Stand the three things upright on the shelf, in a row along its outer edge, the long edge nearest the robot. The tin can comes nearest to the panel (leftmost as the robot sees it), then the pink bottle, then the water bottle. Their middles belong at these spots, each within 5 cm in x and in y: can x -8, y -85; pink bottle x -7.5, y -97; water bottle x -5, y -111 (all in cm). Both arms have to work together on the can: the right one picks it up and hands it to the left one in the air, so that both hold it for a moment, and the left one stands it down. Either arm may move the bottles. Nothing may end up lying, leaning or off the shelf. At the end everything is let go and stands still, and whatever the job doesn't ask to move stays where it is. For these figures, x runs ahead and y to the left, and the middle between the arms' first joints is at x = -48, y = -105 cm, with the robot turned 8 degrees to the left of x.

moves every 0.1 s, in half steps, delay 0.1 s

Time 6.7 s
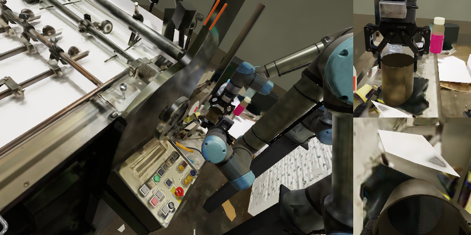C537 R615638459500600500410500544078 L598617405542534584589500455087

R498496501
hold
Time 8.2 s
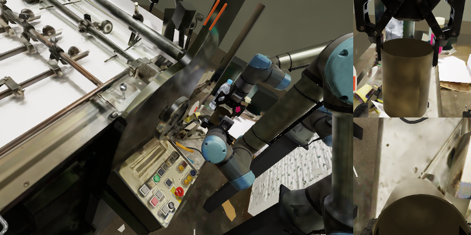C537 R608618429500600500410500544078 L598617405542534584589500455087

R488500445
R496502474
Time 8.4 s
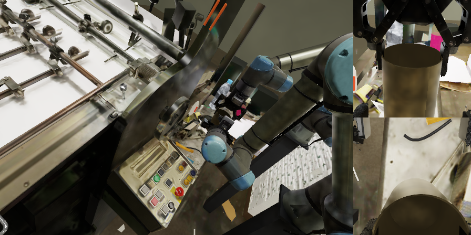C537 R606617422500600500410500544078 L598617405542534584589500455087

R499502488
R502504499
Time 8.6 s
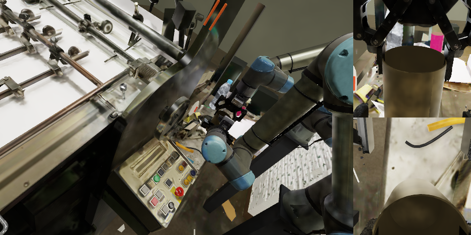C537 R605617419500600500410500544078 L598617405542534584589500455087

R502504499
hold
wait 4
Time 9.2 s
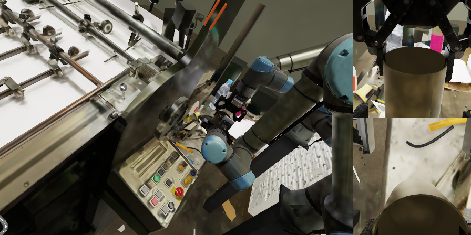C537 R606617419500600500410500544078 L598617405542534584589500455087

L507504513
L513508528
L523518550
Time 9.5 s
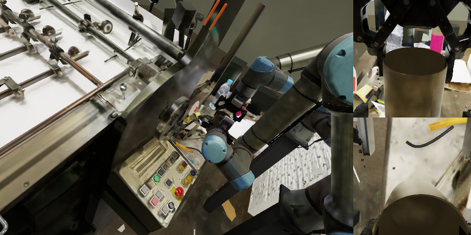C537 R606617419500600500410500544078 L599617406542534584589500455087

L527522562
L533526567
